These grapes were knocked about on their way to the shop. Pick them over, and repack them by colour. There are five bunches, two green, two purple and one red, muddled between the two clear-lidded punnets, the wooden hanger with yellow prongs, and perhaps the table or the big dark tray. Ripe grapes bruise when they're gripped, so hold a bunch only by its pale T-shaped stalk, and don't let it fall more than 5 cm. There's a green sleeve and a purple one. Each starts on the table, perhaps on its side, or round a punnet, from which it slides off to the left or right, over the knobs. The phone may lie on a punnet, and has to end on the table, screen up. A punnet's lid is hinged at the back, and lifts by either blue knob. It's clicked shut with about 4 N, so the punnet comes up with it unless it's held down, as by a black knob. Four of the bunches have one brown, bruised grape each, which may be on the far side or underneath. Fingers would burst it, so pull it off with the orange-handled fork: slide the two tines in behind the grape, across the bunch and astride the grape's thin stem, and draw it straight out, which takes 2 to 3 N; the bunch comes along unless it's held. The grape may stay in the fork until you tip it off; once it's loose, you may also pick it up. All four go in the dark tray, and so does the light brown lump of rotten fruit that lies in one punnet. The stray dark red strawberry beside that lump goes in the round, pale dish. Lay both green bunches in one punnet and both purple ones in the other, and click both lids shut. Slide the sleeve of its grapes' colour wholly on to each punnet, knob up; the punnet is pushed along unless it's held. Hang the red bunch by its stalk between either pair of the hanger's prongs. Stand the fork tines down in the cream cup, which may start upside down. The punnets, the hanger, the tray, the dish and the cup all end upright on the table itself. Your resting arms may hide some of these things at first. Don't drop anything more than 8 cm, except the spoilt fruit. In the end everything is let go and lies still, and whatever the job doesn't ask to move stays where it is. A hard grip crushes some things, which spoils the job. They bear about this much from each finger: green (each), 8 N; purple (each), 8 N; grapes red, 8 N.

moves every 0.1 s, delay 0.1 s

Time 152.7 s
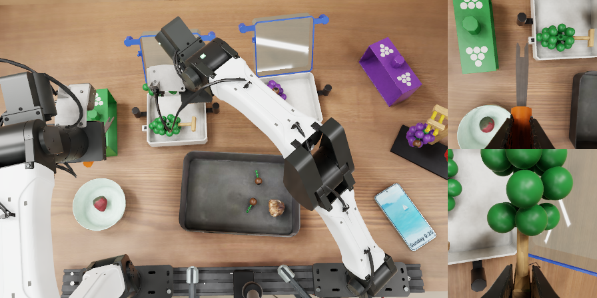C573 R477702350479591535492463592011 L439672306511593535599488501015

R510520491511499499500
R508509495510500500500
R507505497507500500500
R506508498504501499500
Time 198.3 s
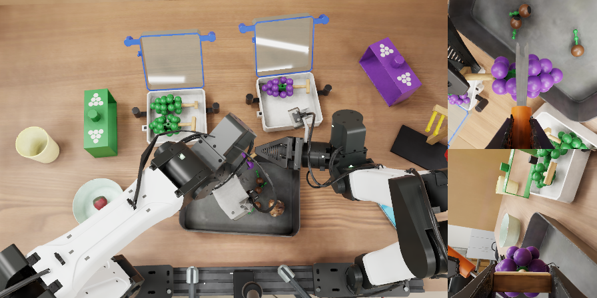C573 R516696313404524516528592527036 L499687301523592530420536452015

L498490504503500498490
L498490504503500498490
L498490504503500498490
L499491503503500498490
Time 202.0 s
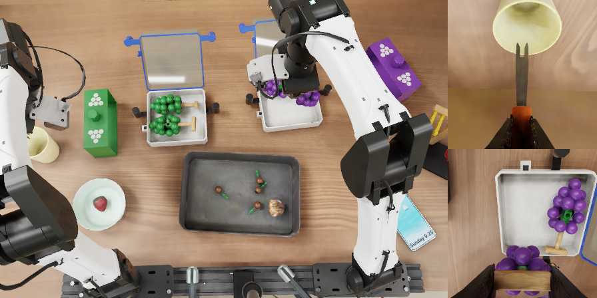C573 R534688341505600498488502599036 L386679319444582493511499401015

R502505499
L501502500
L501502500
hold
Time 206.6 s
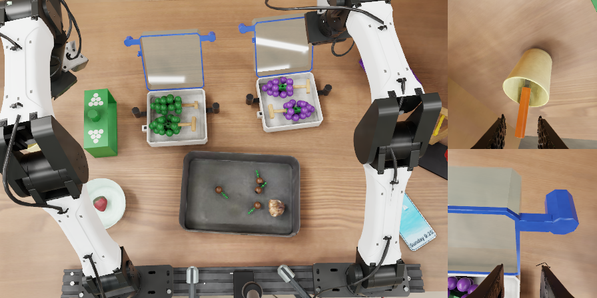C573 R554696383495594533599500514024 L406686337456589488579532448025

R497494502 L585500526526482488500
R497493503 L585500530526481486500
R497493503 L586502533525481484500
R497493503 L587503532522482482500
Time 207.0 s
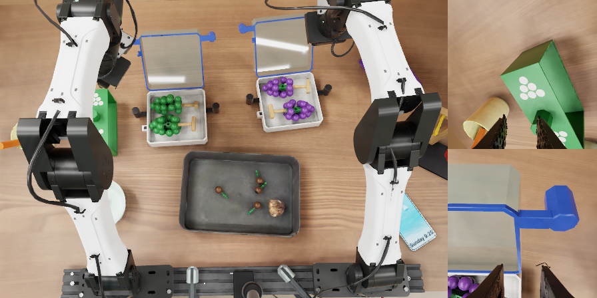C573 R553696383495594533599500513024 L434690349465594506588535467025

R498493504 L588504531519482480500
R499494503 L582508530516482479500
R501496502 L577511527513481479500
L570511526511481479500
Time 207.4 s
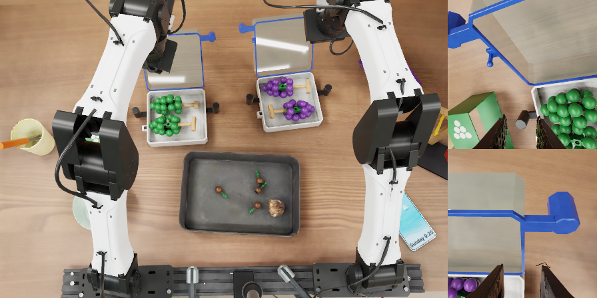C573 R553694383495594534599501512024 L460692359479596520596524487025

L567509526510482480500
L561507523507485481500
L557505520505488482500
L538503511503492486500
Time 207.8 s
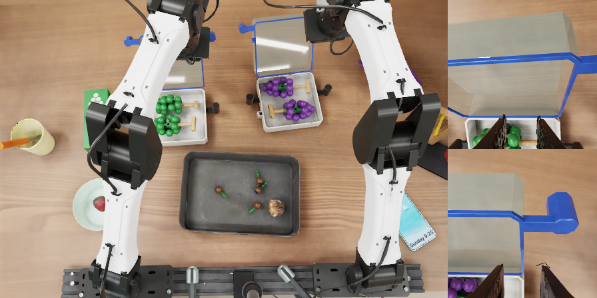C573 R553694383495594534599500512024 L479695368491596528600508503025

L522502503501495491500
L512499500500498494500
L509498500500499496500
L508499500500500497500
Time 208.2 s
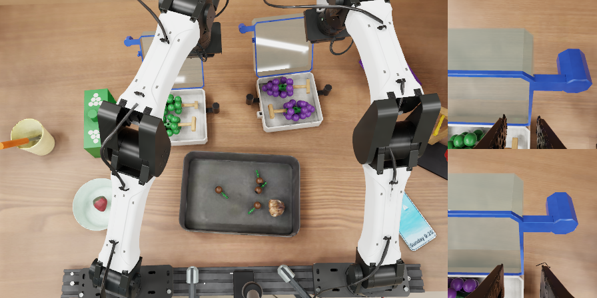C573 R553694384496594534599500512024 L483696369495596529600503508025

L507501499
L506502499
L506501499
L504500499
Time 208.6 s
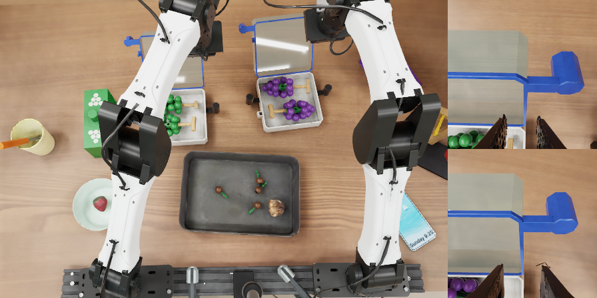C573 R553694384496594534599500512024 L485696369497596528600501508025

L502499499
hold
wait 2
R499519504499500499500 L495513502
R497537507498499498500 L490528503499500501500
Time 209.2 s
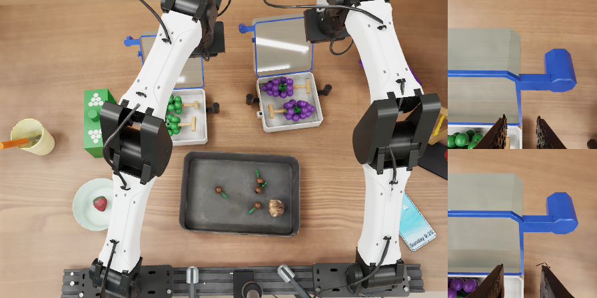C573 R553694384496594535599500512024 L486697370498596529600500507025

R498543507497499498500 L486536501497500502500
R498544500495499498500 L485533501496500502500
R498528499496499499500 L493517505499500500500
R498513501499499500500 L501509505501501500500
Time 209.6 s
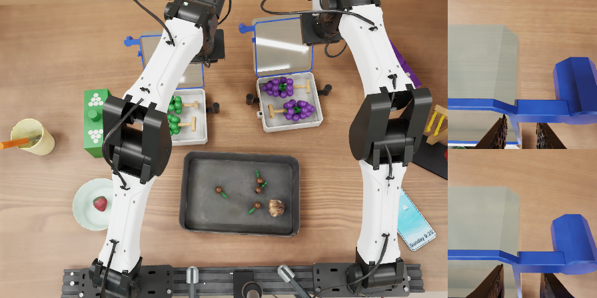C573 R553703387497594535599499512024 L485705371497596528600501508025

R498507501 L503506503
R498505501 L500504502
R498505499 L499504501
R498506499 L499504501
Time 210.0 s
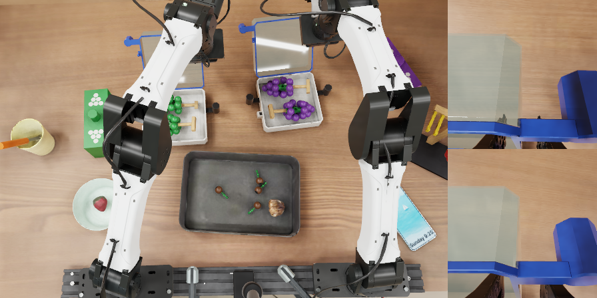C573 R553704388497593535599499512024 L485706372498596529600500508025

R498506499 L499504501
R498506499 L499504501
R498506498499499500495 L499504500499501500495
R498506497498499500495 L499504499499500501495
R498507496498500500490 L499503499499500501490
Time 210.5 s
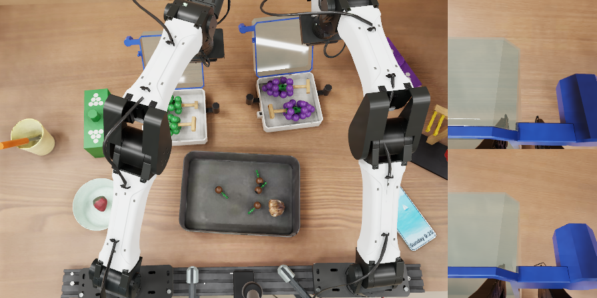C573 R553704388496593536599499512020 L485707372498596529600500508021

R498505497498500500490 L499501499500500500490
R499505497498500500492 L499500500500500500492
R500502499499500501495 L499500499500500500494
R500501499500500501495 L499499499500500500495
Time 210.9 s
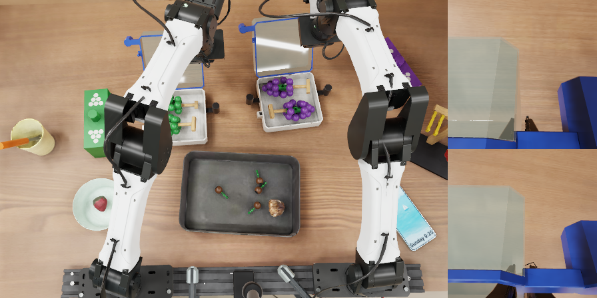C573 R552705388496594535599499513003 L485707372498596529600500507005

hold
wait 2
R501500499500500500505
R502491496504500500500 L498489497504499501500
R503481493509500501500 L496479494509498502500
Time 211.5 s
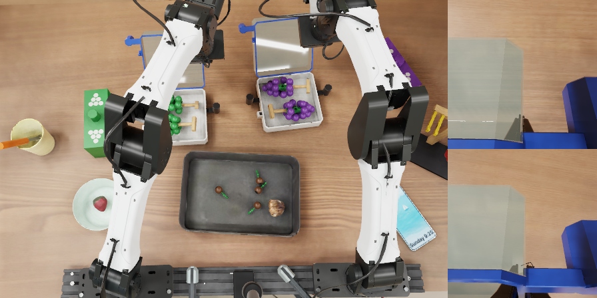C573 R552705388496593537599499513003 L485707372498595530600500507003

R503477486515500502500 L497475490516498503500
R503474483520500502500 L498472487520498503500
R504475480522500502500 L498473484522499504500
R504476478522500503500 L497474483523500504500
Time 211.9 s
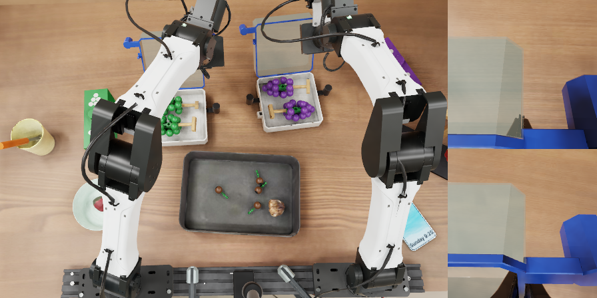C573 R553701385494582557599499512003 L485705370498588548600499506003

R504479477522500503500 L497476482523500505500
R504482477522500503500 L497478482522499505500
R504485477522500503500 L496480482522498505500
R504488477521500503500 L496482482522498505500
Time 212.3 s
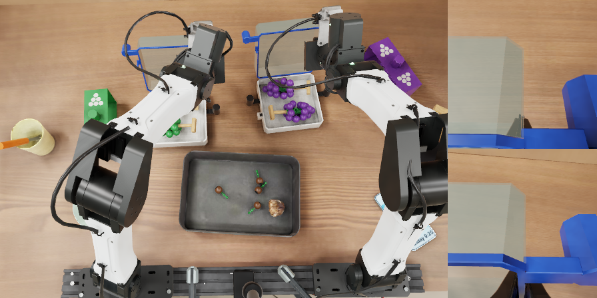C573 R553697379491562578599499512003 L486702365497572569600499505003

R503492477520500502500 L496485481522498505500
R503495477520500502500 L496487481522498505500
R503506476518499502500 L495493481521497506500
R503517475515499502500 L495500481519497506500
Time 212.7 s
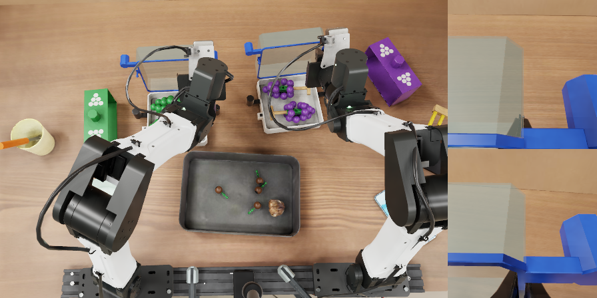C573 R554695372490537592599499511003 L486700361497550586600499505003

R502511483518499502500 L494506480517497507500
R501503489520499503500 L494511480516497507500
R501504494512500502500 L497507486518497505500
R500504498503500501500 L500502491520498503500
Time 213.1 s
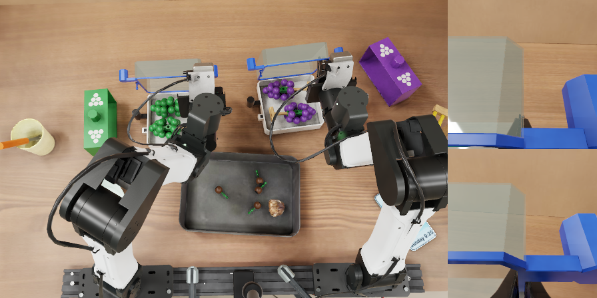C573 R555695367489512599599499512003 L486700355496526596600498504003

R500504501 L500502496512498503500
R500503501 L501503500504499504500
R500503501499500500516 L501501502500499503516
R500503501499500500516 L500501502500498502516
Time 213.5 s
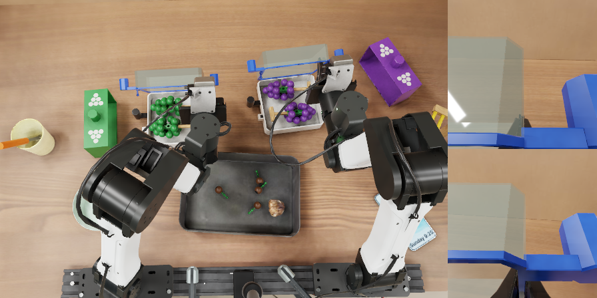C573 R555695367489512599599499512009 L486700354496516599600498504009

R500501501500500500509 L500500502501498501509
R500496502 L500500502
R500495502 L501500502
R500495502 L502498502
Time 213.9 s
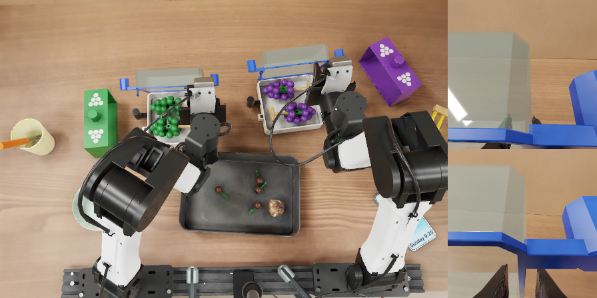C573 R555697367489514598599499512018 L485701354494517598600499506018

R501490498 L502491498500500499500
R501484494500500500500 L502485494500499497500
R503484479495500499500 L502481482496499496500
R505479467493500499500 L501475471495499494500
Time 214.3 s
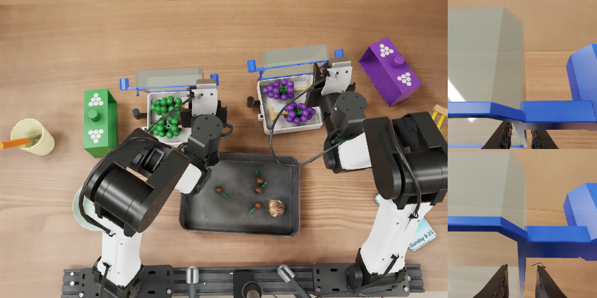C573 R555699364489521597599499512018 L486703352494523597600503506018

R504471458490501499500 L499471459490498492500
R503469454486501499500 L498472452486498492500
R499442467488502500500 L501449462487499487500
R495418483493502501500 L504429475488499482500
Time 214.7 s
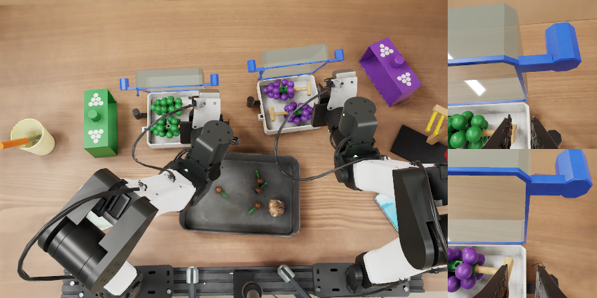C573 R556696347489547588599499513018 L485698335493545589599509503018

R492417505492503500500 L497424500488496481500
R491426518490503500500 L491427516488494481500
R489446532485503499500 L486453532482496487500
R487457543483502498500 L487472542478499492500
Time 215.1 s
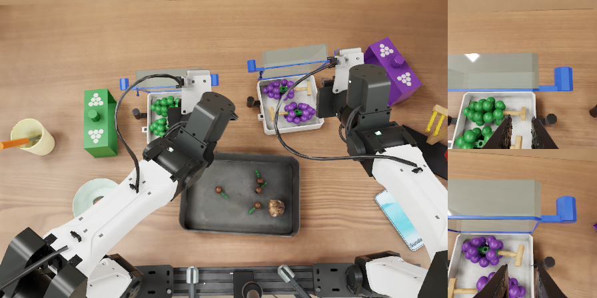C573 R553678349491566574599500513018 L481678336491563577600504509018

R482474558483502498500 L491491554477502492500
R479486565484502498500 L491503559478504492500
R479495562486502499500 L491505555481504492500
R481498555488501499500 L494503549485504492500
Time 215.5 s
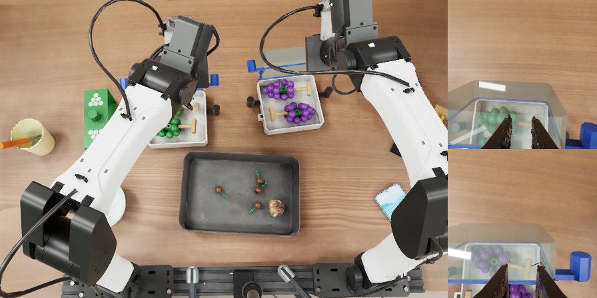C573 R546677367493585552599500513018 L475678354491582556599504511018

R491495534496501499500 L504501527492504494500
R498493518502500500500 L512501508498504496500
R501490505503500500500 L509499497499503497500
R501488504504500500500 L507498497500502498500
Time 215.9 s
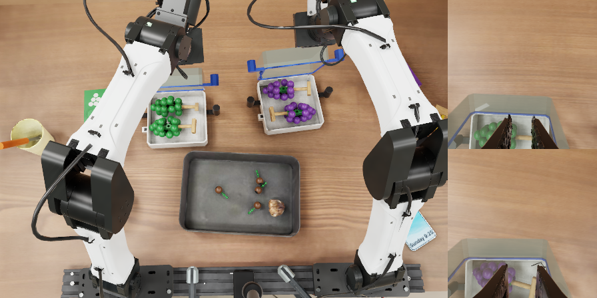C573 R544679374494589546599500513018 L475680360494586550600502508018

R501488504504500500500 L504498498
R501488504504500500500 L503498498
R501489504503500500500 L503497498
R501489504503500500500 L503498498
R501489504503500500500 L502498498
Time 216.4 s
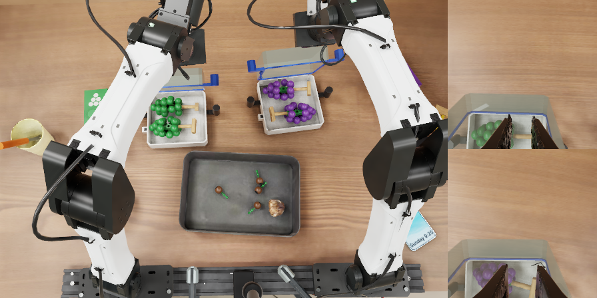C573 R544679375494588547599500513018 L476680360495586550600501508018

R501491503 L502498498
R501493501 L501498498
R501495501 L500498498
R501495500 L499497499
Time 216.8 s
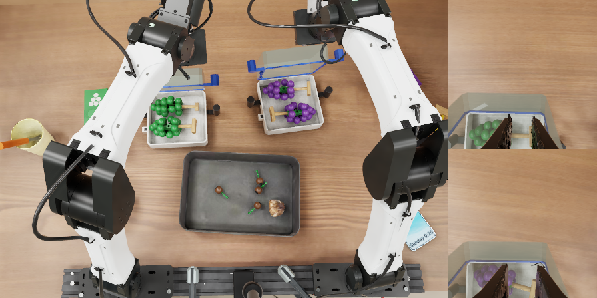C573 R544678375494588548599500513018 L477680360496587550600501507018

R500496500 L499497499
R500497499 L499497499
R501497500 L499497499
R501497500 L499496500
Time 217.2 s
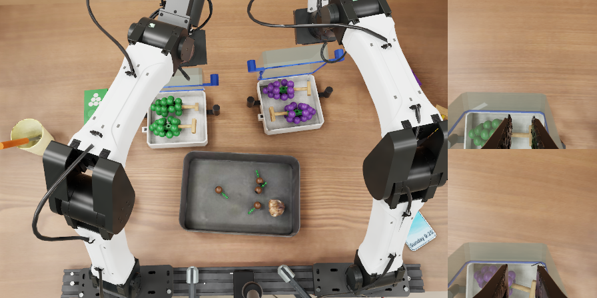C573 R544677375494587548599500513018 L477681360496587549600501507018

R501497500 L499495500
R500498499 L500496500
L500497500
hold
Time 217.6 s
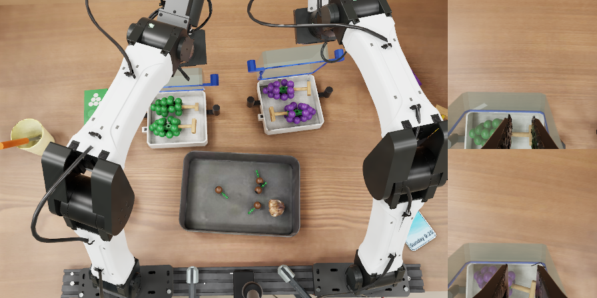C573 R544677376494587549599499513018 L476679360496587550600500507018

hold
hold
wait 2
R498514498499499500500 L496512498499501499500
R496529497497497500500 L493524496
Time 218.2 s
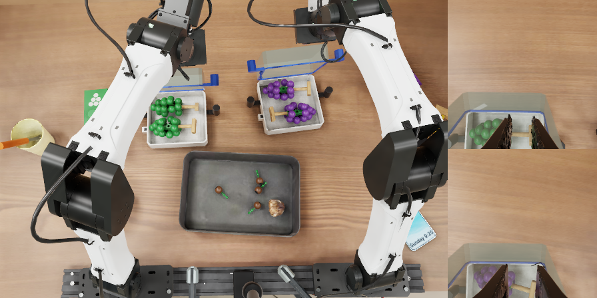C573 R544676376494587550599499513018 L477680360497586551600500507018

R496540494494497500500 L490530492496501499500
R499533479497499500500 L494523479499500501500
R500518467503501501500 L498512469505499502500
R500508468 L498503474505499502500
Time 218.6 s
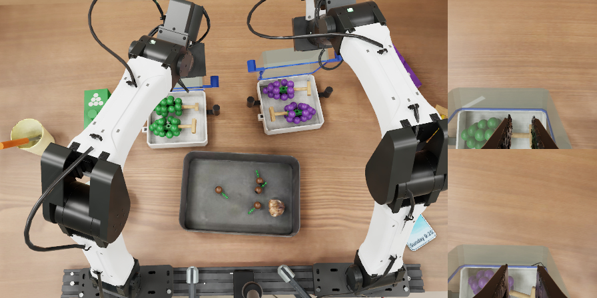C573 R544684372494586551599499514018 L476688355498585552600498506018

R500507467504501501500 L499506472505499502500
R501518466504501501500 L496515471506498502500
R503534456501501500500 L493525462505498503500
R503538455502501500500 L493528461505498503500
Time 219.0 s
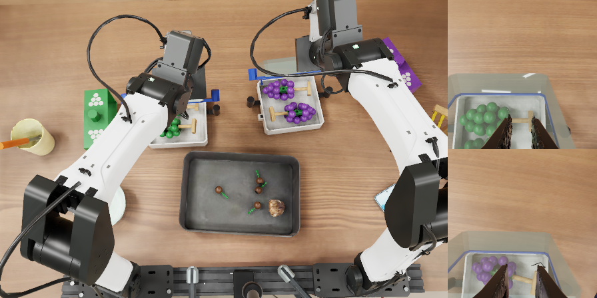C573 R544682362492579561599499514018 L477689345499580560600497505018

R503542457502501500500 L492530466505497504500
R504546458501502500500 L492533470505497504500
R503549462501502500500 L491532476504497504500
R503551464501502500500 L491530480502497504500
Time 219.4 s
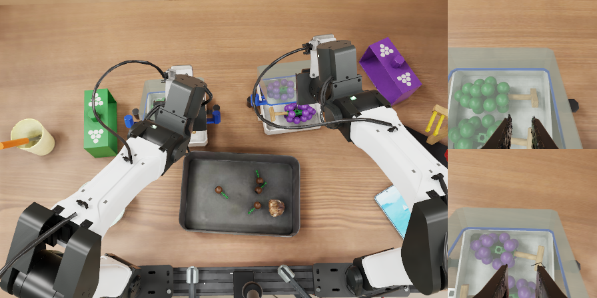C573 R545690351491573568599499514018 L476699335499575567600497505018

R503540473 L492519488501497504500
R504539477497501500500 L493518490502498504500
R502535482500501501500 L494520490503498503500
R502543479497501500500 L492530485501498504500
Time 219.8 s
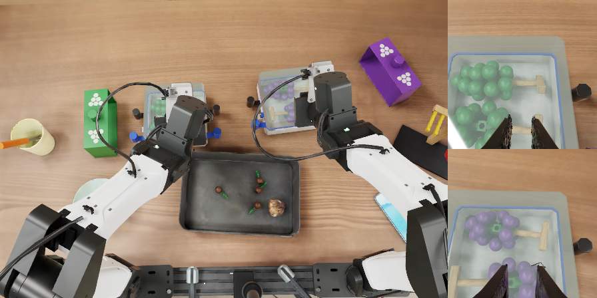C573 R545699346491569572599499514018 L476704331498571570600498505018

R502550476494501499500 L491536483498499505500
R502541481493501499500 L492529488497498505500
R503541481490500498500 L493528488495499505500
R504539481490500498500 L494530487494500505500
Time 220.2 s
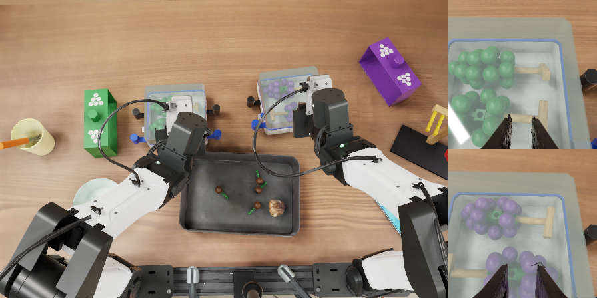C573 R545704342491568573599499514018 L475708329497569572600498505018

R504542477488500498500 L495534483490501504500
R504545474485499497500 L495538479487502505500
R504548471484499497500 L495541477485503504500
R504539477487499498500 L494533482488502504500
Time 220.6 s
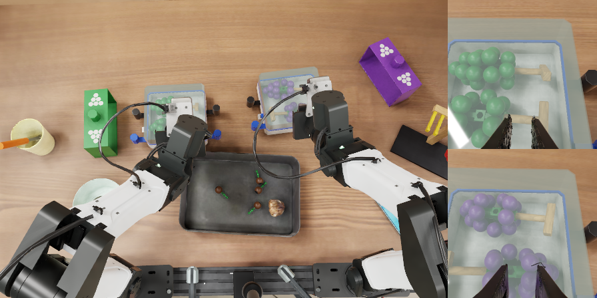C573 R545704342491567573599499514018 L475708329497568574600498506018

R504530483490499498500 L494525487491500504500
R504531483490499498500 L494525487491500504500
R503531482490499498500 L494526487491500504500
R503531482490499498500 L494526487491501504500
R503531482490499498500 L494526487491501504500
R503531482490499498500 L494526487491501504500
R503531482490499498500 L494526487491501504500
R504531483490499498500 L494526487491501504500
R504529484490499498500 L494526487491501504500
R503529484490499498500 L494526487491501504500
R502505490494500499500 L496503493495500502500
R501482497498500499500 L498479500498499501500
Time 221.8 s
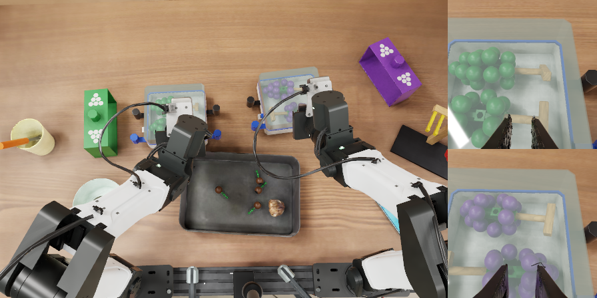C573 R545704342491568573599499514018 L475708328497568573600499506018

R485467502499490498526 L489462507498491494536
R467454512502480498526 L484447519499484486536
R448467518499466495512 L470462520493472479518
R435486517495455492500 L459486516486464476500
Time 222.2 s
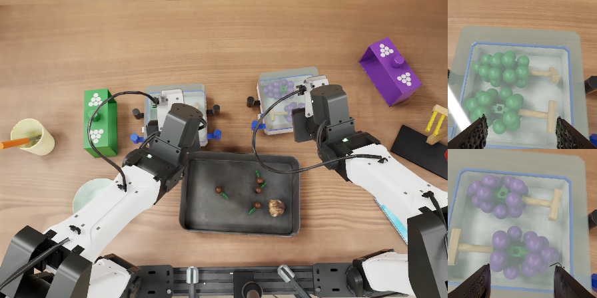C573 R541700340486576564596495527043 L469697329492574567598494519054

R431504512491449488500 L454501511481459474500
R431511507490446487500 L455505510480457473500
R430503509493445490500 L456502511481456472500
R429497512494444492500 L457500512483456471500
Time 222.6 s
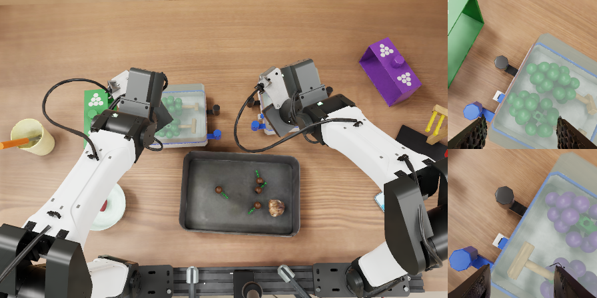C573 R521705340473590535569493572043 L452695330486590541576483563054

R433499511494445492500 L459500511483457472500
R436499513495446492500 L461501508483459474500
R442497515497450494500 L463500508483460475500
R445497517498454495500 L462500508483460475500
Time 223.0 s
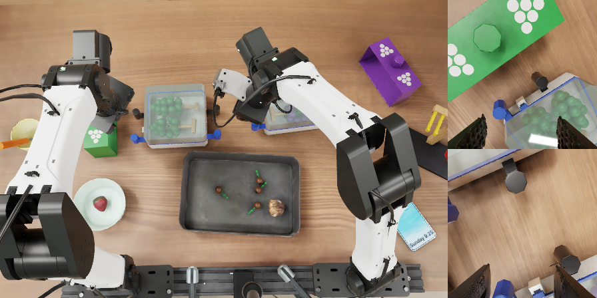C573 R503707340475597503522502597043 L437692331496599517536486592054

R462497514501468499500 L462501510484460476500
R476499513504481503500 L462502511484461477500
R488497507503491504500 L477505510490473483500
R491496507503495504500 L491508510495485490500
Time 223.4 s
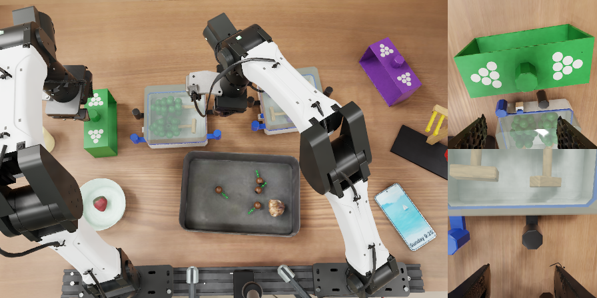C573 R495707341478598497496503600043 L424689334513599503495498600054

R492499505501497504500 L501508505497493494500
R492499505501498503500 L502508504497497496500
R493500503 L501509503497498497500
R496501502 L500509502497499497500
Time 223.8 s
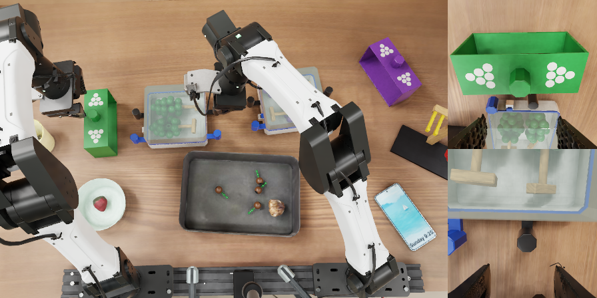C573 R494706342477597497494501600043 L424689335516599503490498599054

R498501501 L500509501497499498500
L499505500
L499502500
hold
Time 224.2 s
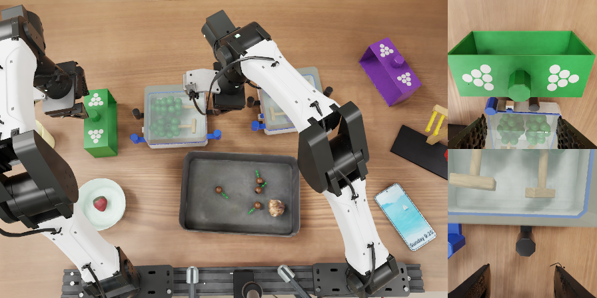C573 R493707342476597497494502600043 L424691335517598501489501599054

hold
R500513499499501500500 L504511498499500499500
R499523498498502499500 L507519496
R501531494497502498500 L510525492
R504531490495502497500 L511521490497500498500
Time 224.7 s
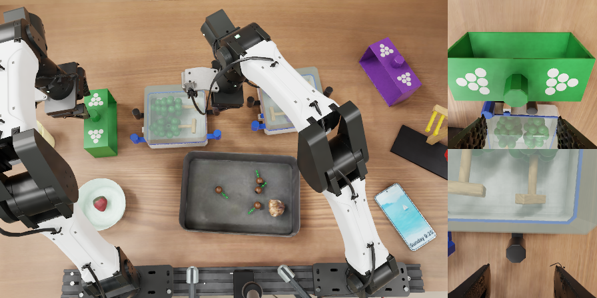C573 R492710344474597499494499600043 L425695335518598501488501599054

R504527490495502497500 L511516493
R503520493497502498500 L509513496
R502517493497502498500 L509513496499502500500
R502517492497502498500 L508511495
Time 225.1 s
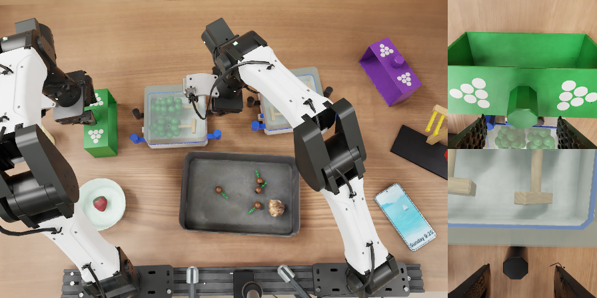C573 R492715344475597498495501600043 L426700334519598500488502599054

R501515493497501498500 L504510497
R500513493498500498500 L500509497499500500500
R498511494 L498509498
R497509495499500499500 L496511497499499500500
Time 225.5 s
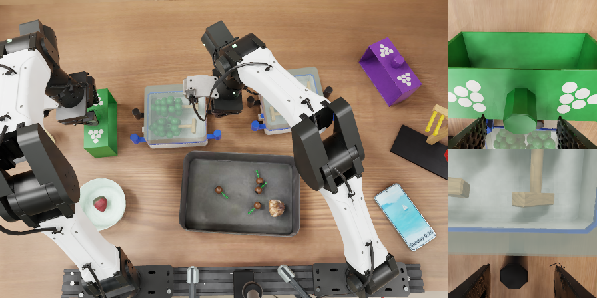C573 R492717344475597498495501600043 L427701335519598501489501599054

R498508496 L497511497
R500506496 L499509495
R501506496 L499509494
R501505496 L499508494
